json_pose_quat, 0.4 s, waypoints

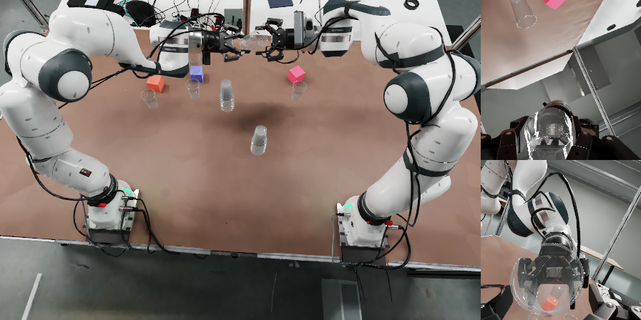R 538 -31 392, -8 100 -5, 90 9 42, 89. L 546 -4 367, 18 -97 -18, 90 9 42, 53. Camera -266 -20 1124, 39 1 -92, 7 -100 1
{"right": {"position": [0.538, -0.031, 0.392], "rotation": [0.393, -0.364, -0.625, -0.568], "gripper": 0.089}, "left": {"position": [0.546, -0.004, 0.367], "rotation": [0.569, 0.608, 0.471, -0.292], "gripper": 0.053}}

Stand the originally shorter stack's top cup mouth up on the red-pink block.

{"right": {"position": [0.537, -0.030, 0.393], "rotation": [0.394, -0.363, -0.627, -0.565], "gripper": 0.063}, "left": {"position": [0.546, -0.003, 0.367]}}
